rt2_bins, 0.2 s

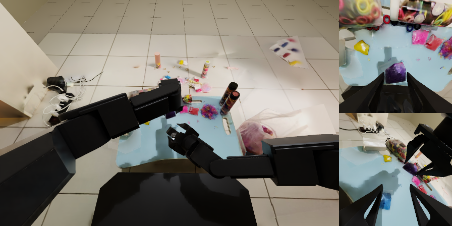R 449 1 113, 69 50 -53, 71 -58 39, 61. L 545 21 111, 1 -2 -100, 17 -98 2, 51. Base. Camera 220 23 646, 52 0 -86, 1 -100 1

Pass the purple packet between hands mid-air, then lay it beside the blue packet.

0 132 121 125 121 92 131 110 131 131 130 130 126 127 133 128 128 128
